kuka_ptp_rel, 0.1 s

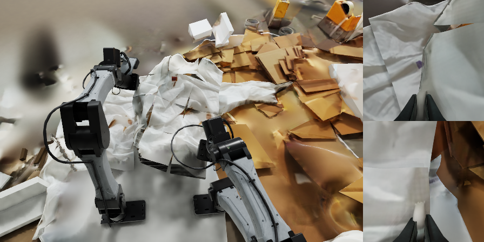R joints 14 36 39 -66 1 29, 154 -155 127, 44 8 -89, -22 -96 -20, 9. L joints -3 110 93 -37 18 11, 496 111 161, 54 -34 -77, -39 -91 14, 9. Camera -185 -38 838, 56 -4 -82, -9 -100 -1

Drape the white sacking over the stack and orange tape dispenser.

R: GRIP(0.0)
L: PTP_REL {A1 0.02, A2 -0.05, A3 -0.01, A4 -0.01, A5 -0.02, A6 -0.01}
L: GRIP(0.0)
